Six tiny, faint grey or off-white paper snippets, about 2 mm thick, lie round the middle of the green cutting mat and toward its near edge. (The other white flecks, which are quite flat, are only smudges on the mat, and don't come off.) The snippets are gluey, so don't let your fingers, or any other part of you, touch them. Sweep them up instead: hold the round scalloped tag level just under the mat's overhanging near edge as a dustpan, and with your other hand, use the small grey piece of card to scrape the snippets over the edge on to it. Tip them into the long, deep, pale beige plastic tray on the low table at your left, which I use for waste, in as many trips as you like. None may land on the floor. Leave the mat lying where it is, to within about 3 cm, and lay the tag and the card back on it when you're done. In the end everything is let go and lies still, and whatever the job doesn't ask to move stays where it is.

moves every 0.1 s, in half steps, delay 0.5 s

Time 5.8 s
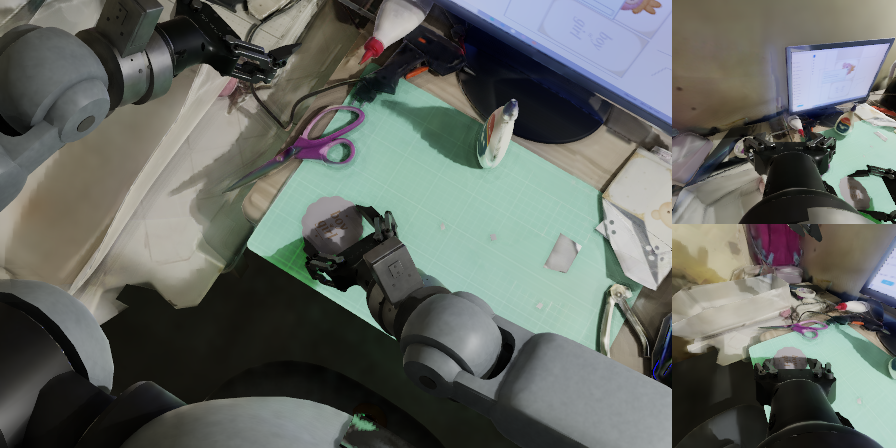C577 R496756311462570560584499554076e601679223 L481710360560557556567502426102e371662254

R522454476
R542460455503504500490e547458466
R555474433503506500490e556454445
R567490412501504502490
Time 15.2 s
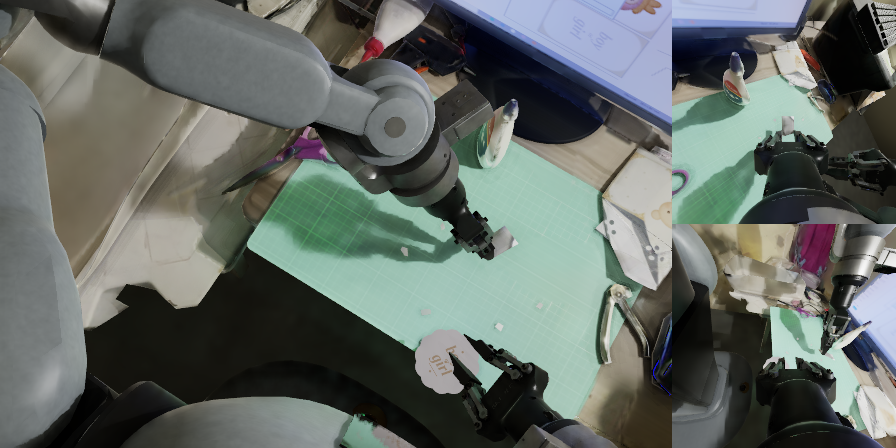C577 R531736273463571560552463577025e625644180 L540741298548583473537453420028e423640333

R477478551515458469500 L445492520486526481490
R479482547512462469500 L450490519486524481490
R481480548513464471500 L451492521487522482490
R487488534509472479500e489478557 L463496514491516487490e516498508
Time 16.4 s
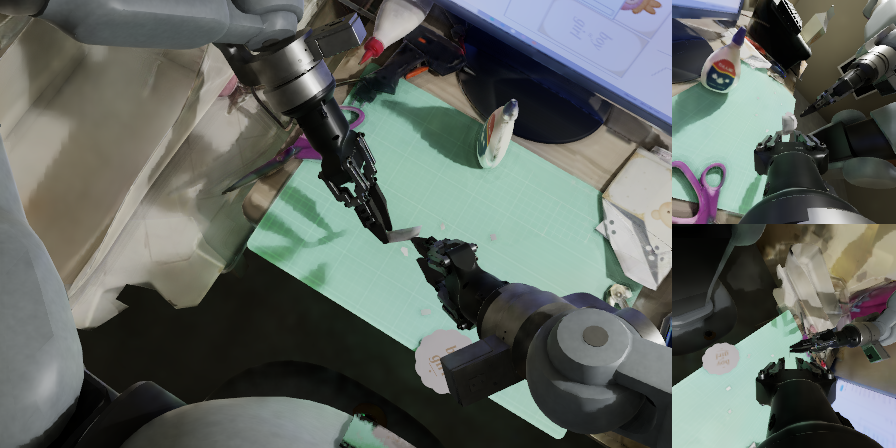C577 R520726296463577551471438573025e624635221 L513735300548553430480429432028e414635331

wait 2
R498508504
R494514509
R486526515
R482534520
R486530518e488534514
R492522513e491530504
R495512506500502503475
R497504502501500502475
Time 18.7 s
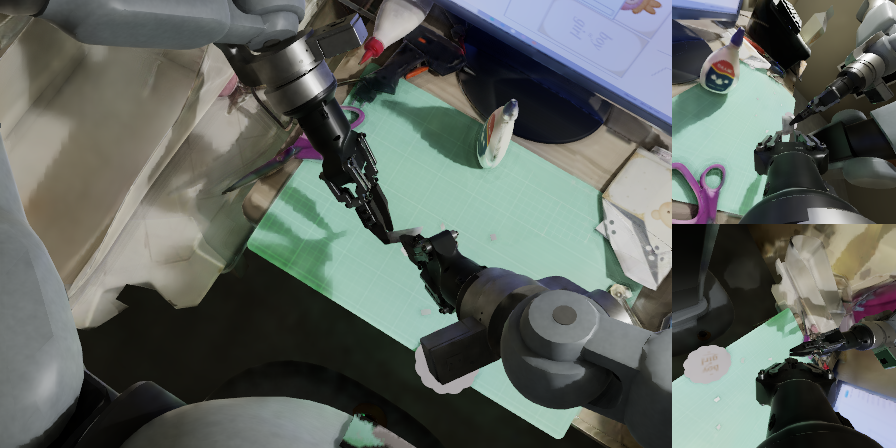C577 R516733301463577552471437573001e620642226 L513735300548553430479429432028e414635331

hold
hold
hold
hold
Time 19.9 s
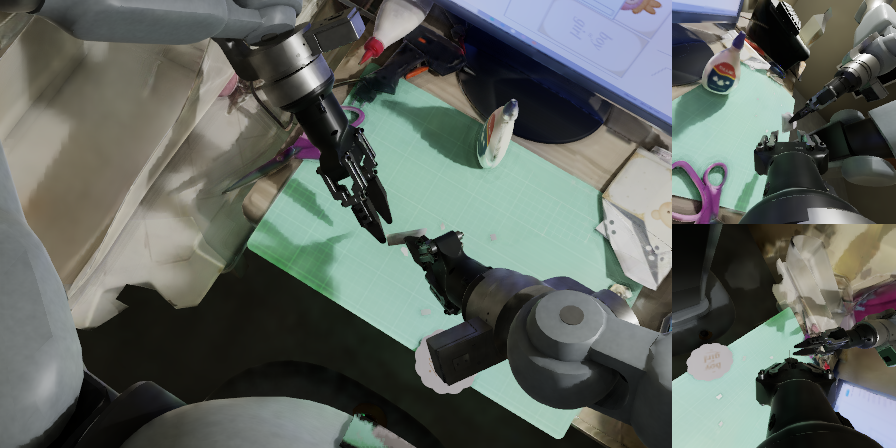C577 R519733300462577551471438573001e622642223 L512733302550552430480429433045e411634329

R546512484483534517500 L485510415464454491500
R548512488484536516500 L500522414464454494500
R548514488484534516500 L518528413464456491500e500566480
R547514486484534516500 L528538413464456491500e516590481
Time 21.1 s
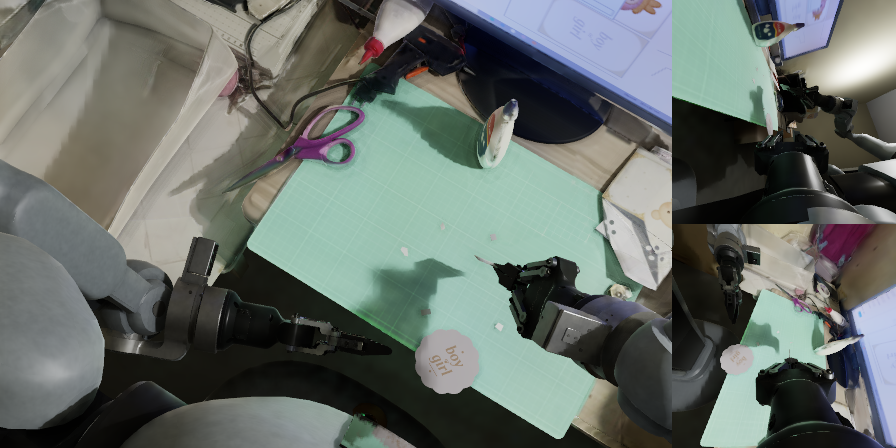C577 R546738292468582549542466584001e626646192 L515742264599504488503401490023e400664310

R548514485484532516500 L500520503
R547516486483532514500 L498508501
R537512490488524511500 L497504502
R525508494495516506500e505482496
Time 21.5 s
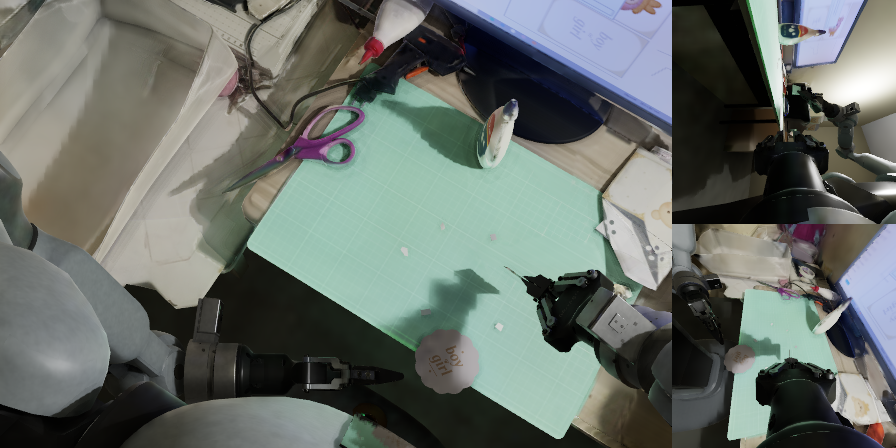C577 R555740289469583547566483574001e625646184 L518752261600502500502400499023e404678302

R512504496497508502500e505484504
R506500498
hold
hold
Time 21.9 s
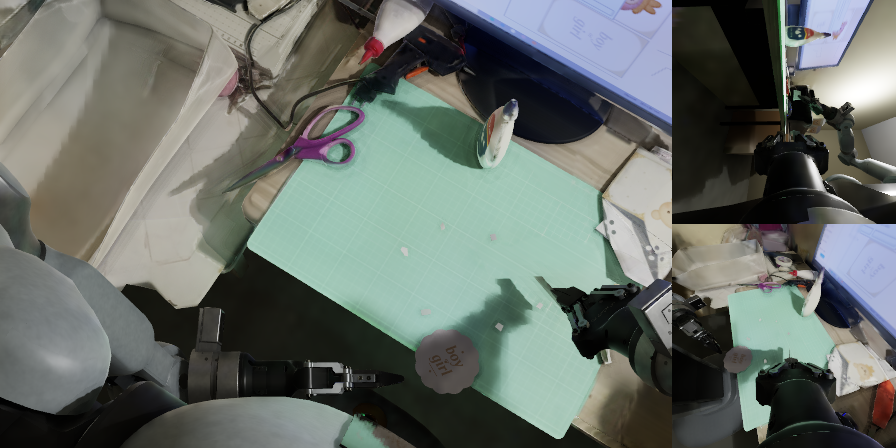C577 R564743286470584544581498559001e625645179 L518754261600501502502400499023e405681299

hold
hold
hold
L510500500
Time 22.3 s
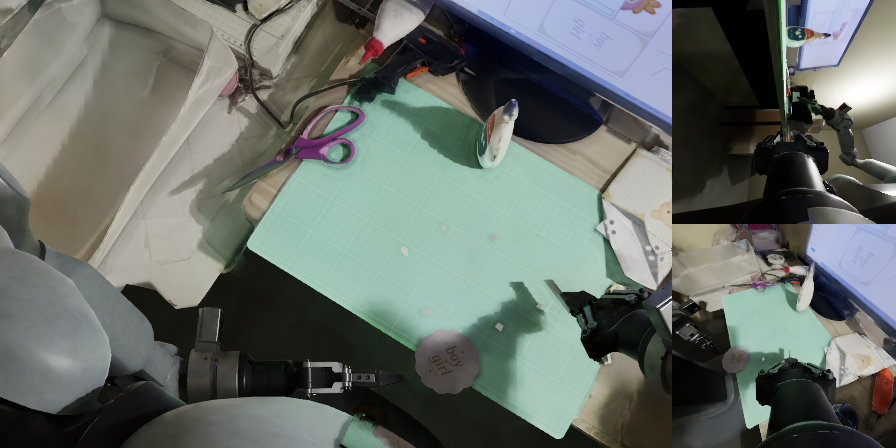C577 R565743286471585544583500556001e625644179 L518755261600502502502400499023e405681299

L519500499
L532500499
L540498501
Re505484511 L537498500
Re508480514 L529498499
L514498499500500500477
L507498503500500500477e494500495
L501500502500500500488
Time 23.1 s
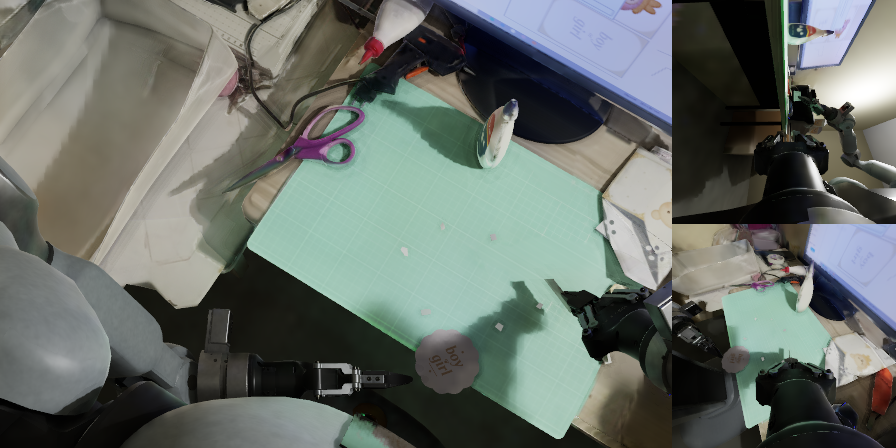C577 R565743286471585544583500556001e625643179 L523755261600502502502400499022e407682299

L500500500
hold
hold
hold
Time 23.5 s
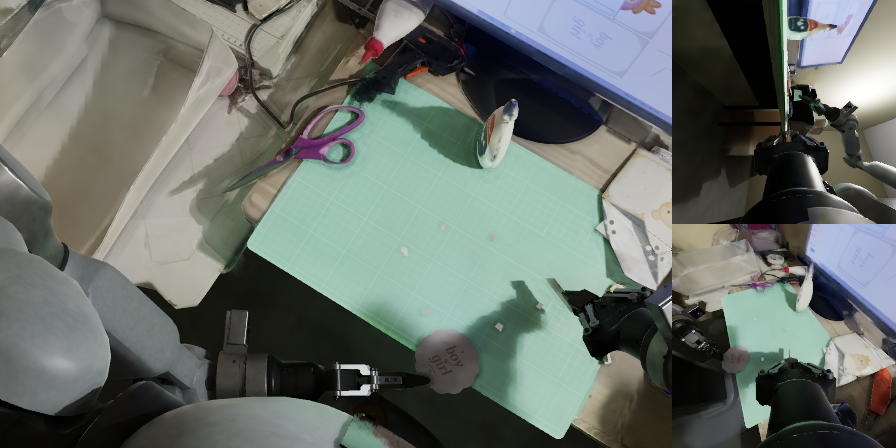C577 R565743286471585544583499556001e626641181 L527755261600502502502400499001e409684298

hold
hold
hold
L495498494
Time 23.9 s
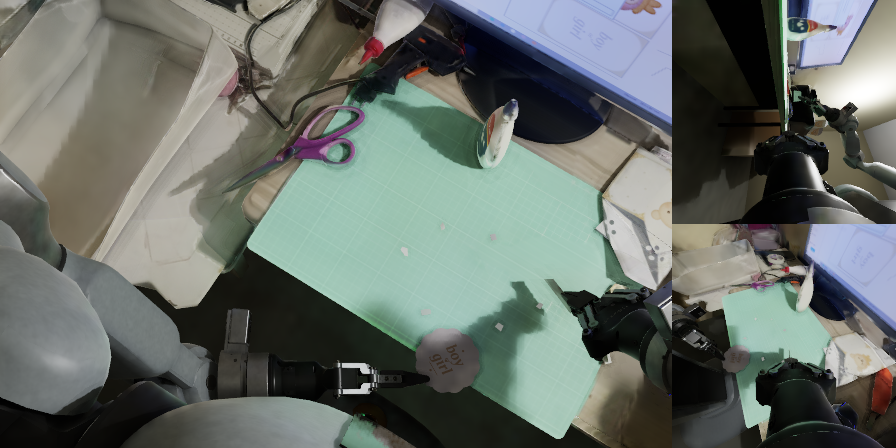C577 R565743286470585544583500556001e626641181 L526755261600502502502400500001e408684298

L491496487
L481496470498508501500
L470498455497514500500
Re505484511 L464500454500516500500
Re505480514 L463500452500516500500
L471508467500512500499e486498491
L484514477500506500500e492506486
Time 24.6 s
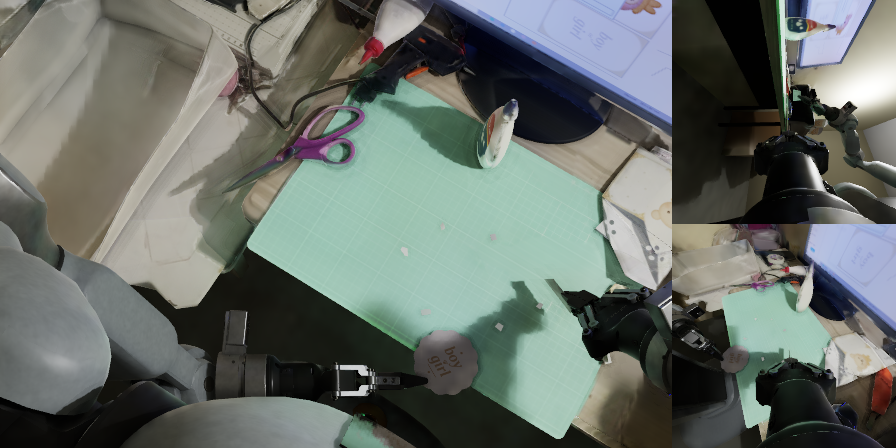C577 R565743286470585544583500556001e626641181 L525754258600502500502400500001e407683298

R499508498 L494518499
R500514497 L504512505500496500499
R500520500e504490519 L513506518500490500499
R502528499e505490524 L521502529500486500499
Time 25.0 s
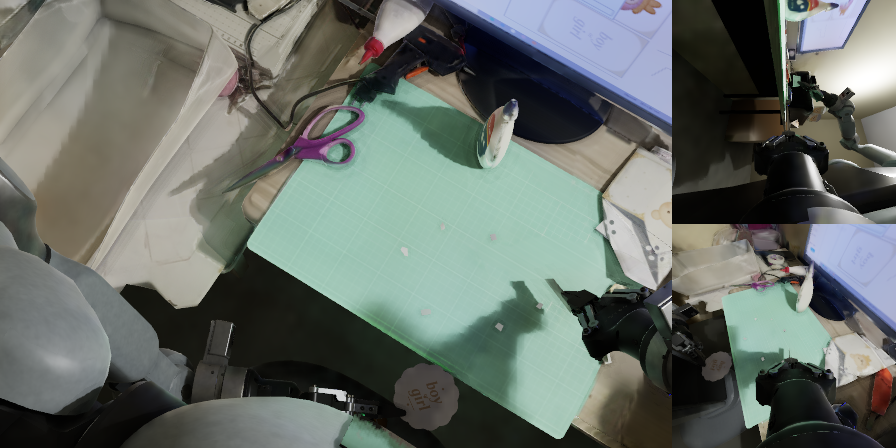C577 R565743286471585544583499556001e627639182 L519754250599501490501400500001e406682298

R503522500 L523500528500488500499
R504516499 L517498520500490500499
R500506500 L509498509499494498499
R500504497
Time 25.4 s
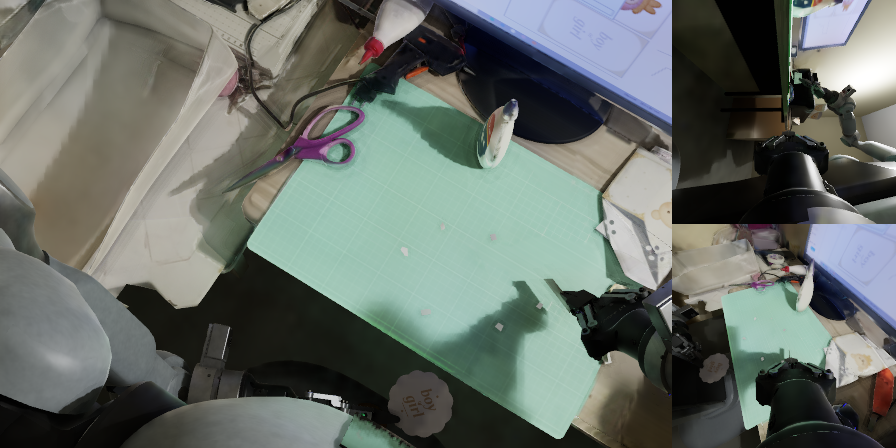C577 R565746286470585544583500556001e627639183 L518757250600502491502400499001e406683296

hold
hold
hold
hold
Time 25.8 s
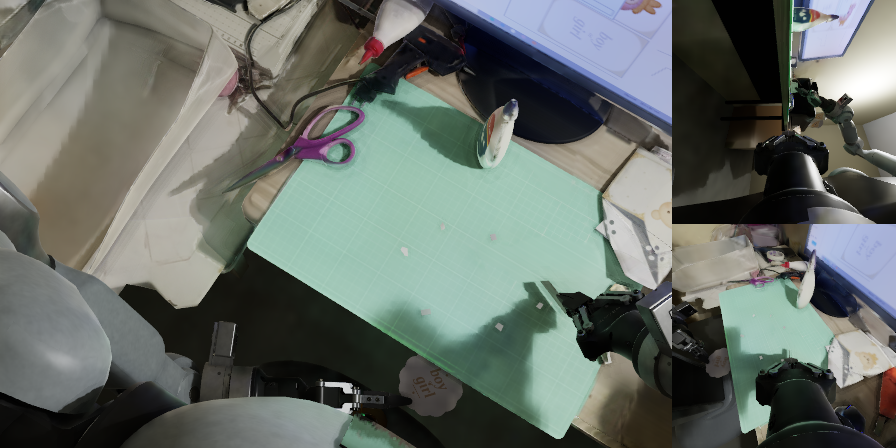C577 R565749286470585544583500556001e627639186 L522757254600502498502400499001e406684295

hold
hold
hold
hold
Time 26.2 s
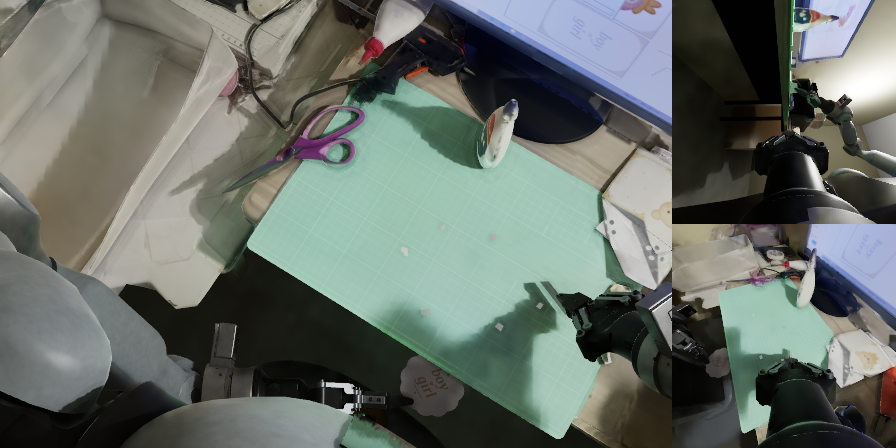C577 R565749286470585544583500556001e627639186 L522757254600501498501400500001e406685295

R500502500500500500508
R500504500
R500506500
R500508500
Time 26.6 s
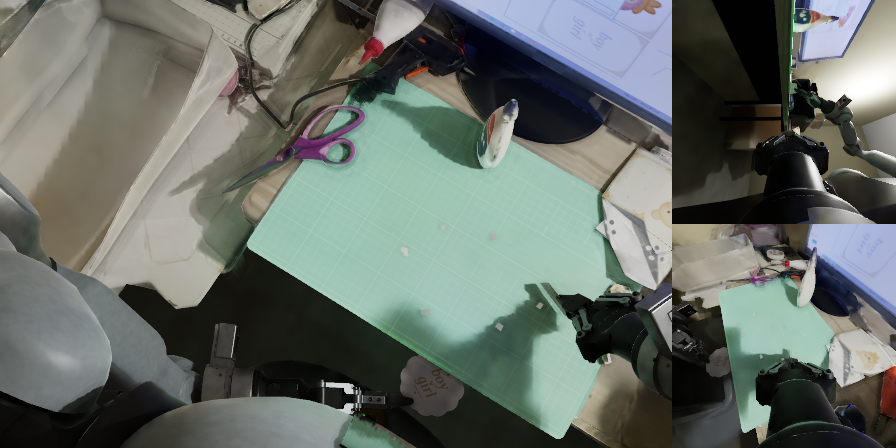C577 R565749286470585544583500556001e627639186 L522757254600501498501400500001e406685295

R499508498
R500508497e502490513
R500508497e503488515
R502508499
R502510499
R502510496
R500500500
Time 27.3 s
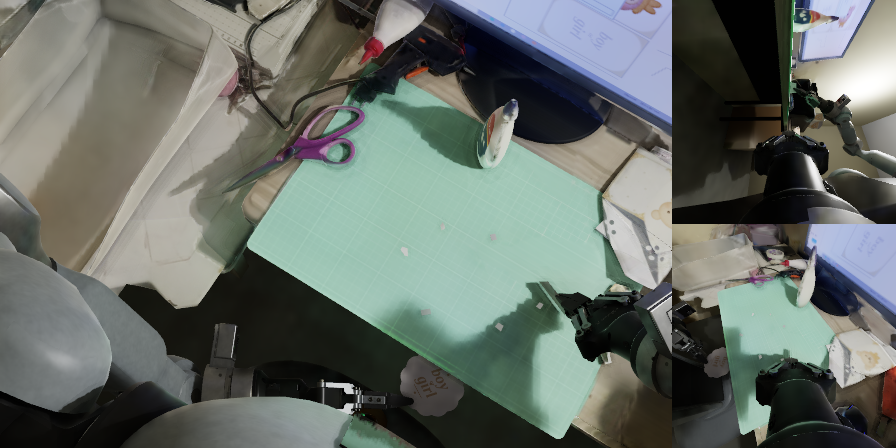C577 R565750286470585544583500556001e627639187 L522757254600501498501400500001e406685295

R500500500500500500500
hold
hold
R500502497
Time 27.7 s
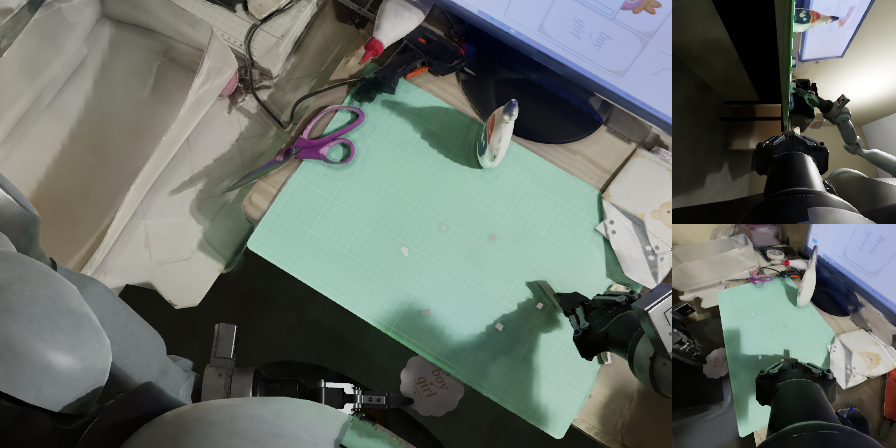C577 R565751287470584545583499556001e628638189 L522757254600501498501400500001e406685295

hold
R501504494500500500490
R503504490
R490504483497500500500
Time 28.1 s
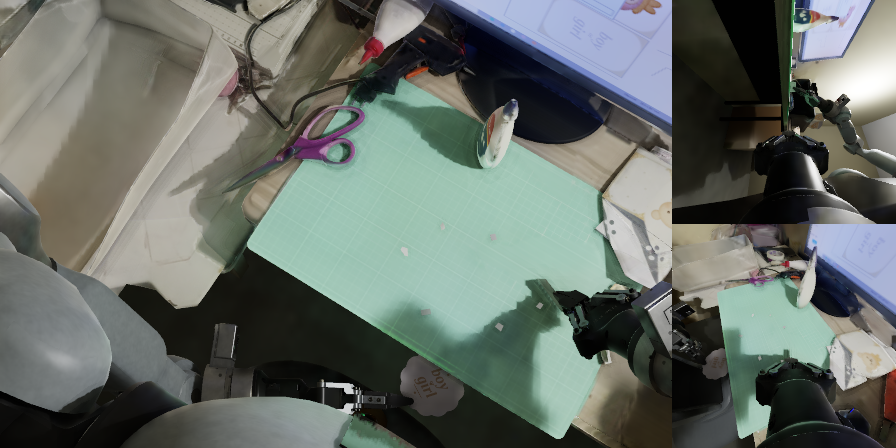C577 R565750287470584545583499556001e628638189 L522757254600501498501400500001e406685295

R475504476
R455504466
R445504458
R439504453
R439504453
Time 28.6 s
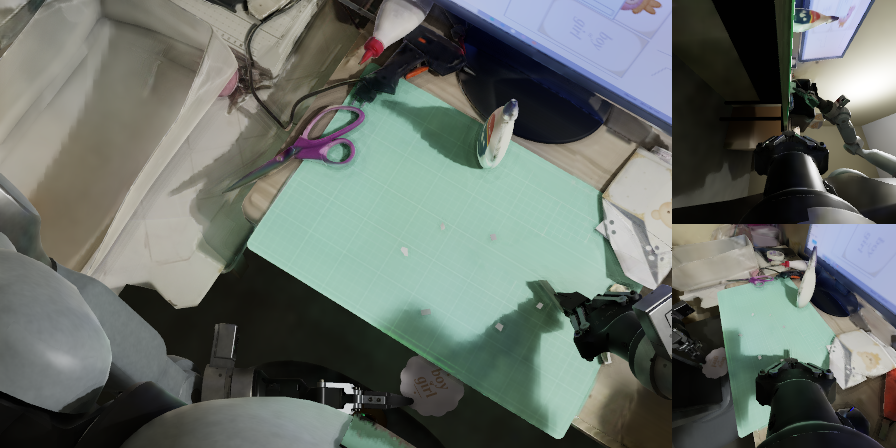C577 R565751286471584545583499556001e627638188 L522757254600501498501400500001e406685295

R439502453e499506506
R439502453e500506510
R437502454
R438502456
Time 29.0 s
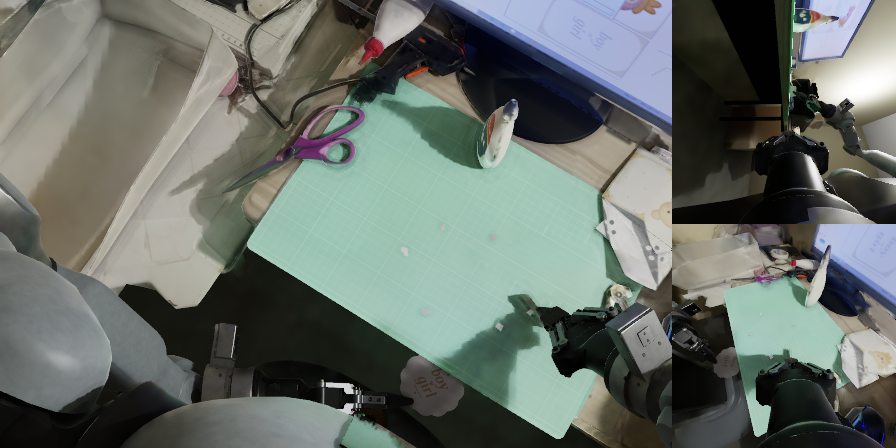C577 R557751281471584545583498556001e627639187 L522757254600501498501400500001e406685295

R440502457
R441502459
R450502465
R458502469
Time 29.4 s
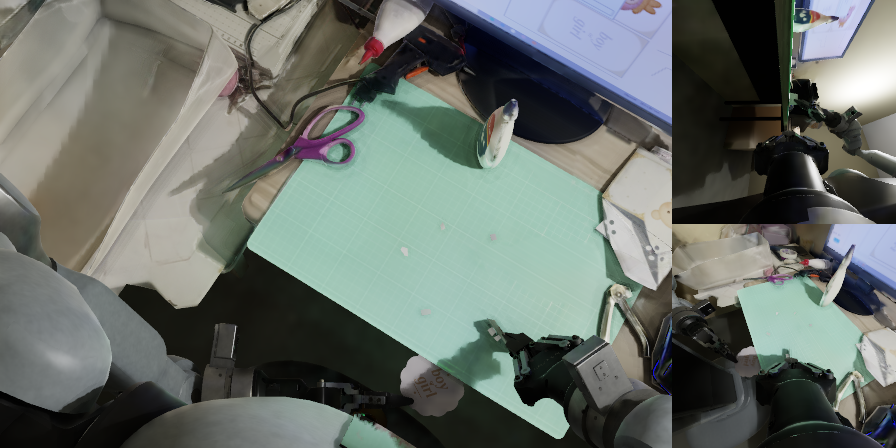C577 R547751274472585545583498556001e627641188 L522757254600501498501400500001e406685295

R467502475e498506521
R467502475e499504526
R474502477
R477502482
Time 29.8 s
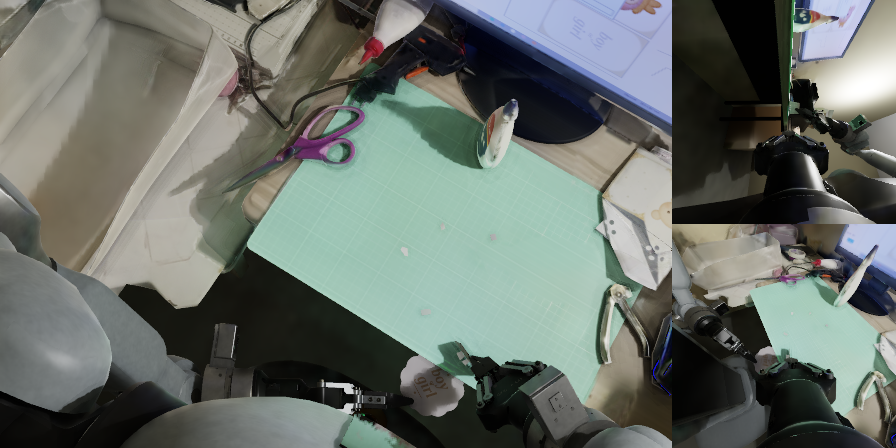C577 R536751266471585545583499556001e626645190 L522757254600501498501400500001e406685295

R487494489
R495484496
R502474523500494500500e507474527
R505468548500490500500e509464547
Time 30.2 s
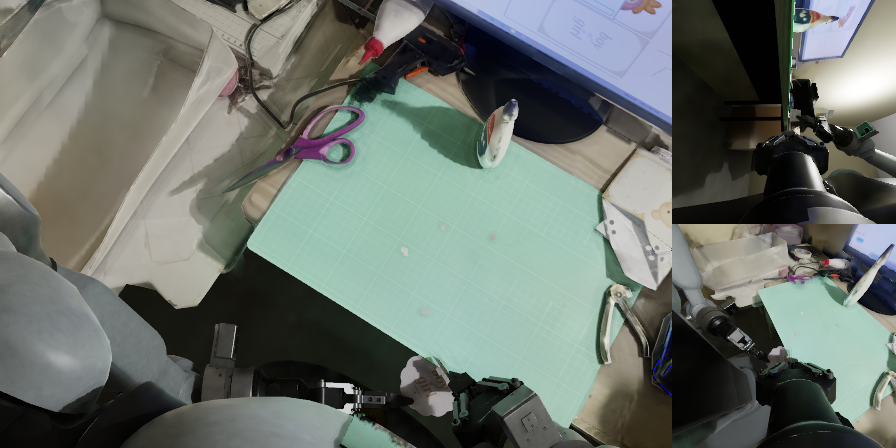C577 R530751262471585545583499556001e625647192 L522757254600501498501400500001e406685295

R509478587504480499500 L495500504500496500499
R511492611504472499500 L489500508500494500499
R518498628505472496500 L475502513500490500499
R519498629502472496500 L466502522501486502499
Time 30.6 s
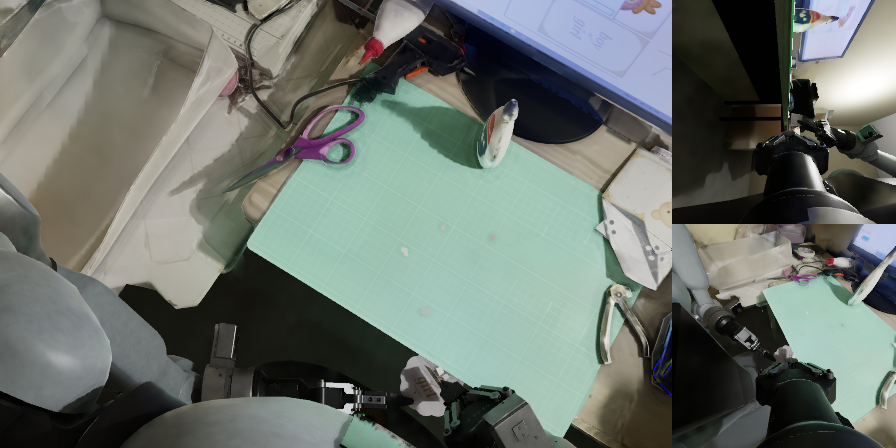C577 R529749261469585542582501557001e626646196 L522757254600501498501400500001e406685295

R517498626502472496500e476460611 L459504522500490503499e466488480
R518498630505474496500e470460608 L459498522500492500499e466484483
R519502622503474498500 L460498526
R520504616502474496500 L459502525
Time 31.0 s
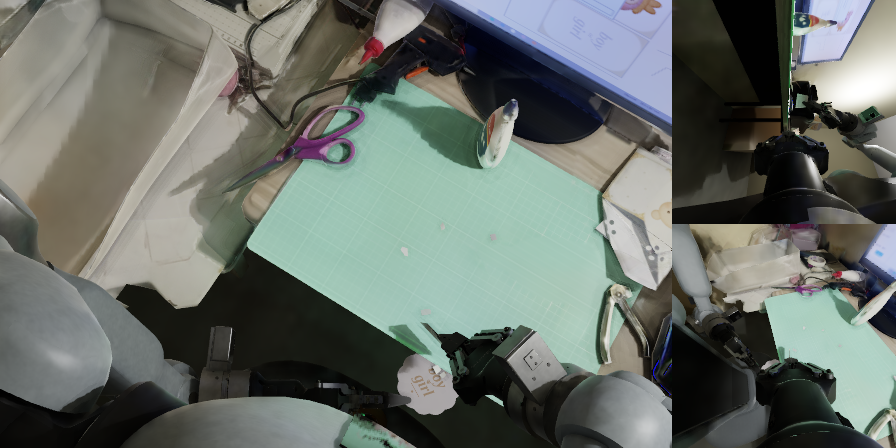C577 R529746280461584537570501571001e625639211 L520756256600501503501400500001e404684293

R516508580502486496500 L461504528
R511510546503496498500 L462502525
R504510512 L471502518e479484495
R500504503 L481502511e481490491
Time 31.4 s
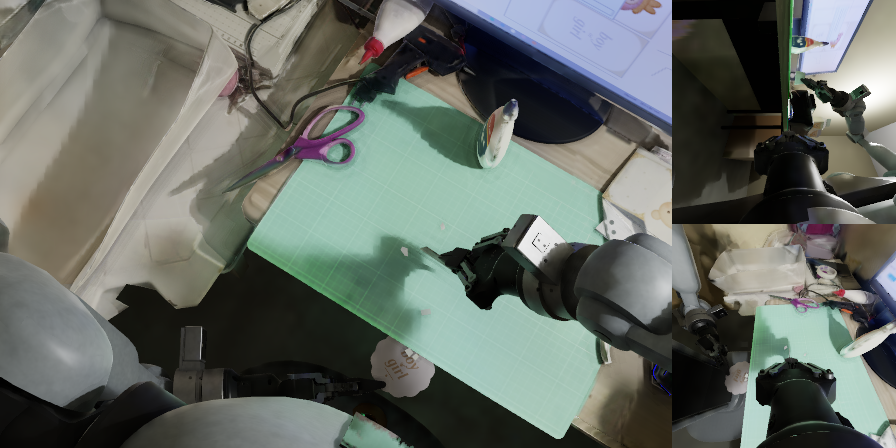C577 R530746303454584528553501585001e620634230 L511756260600501509501400500001e399682291

L491500504
hold
hold
hold
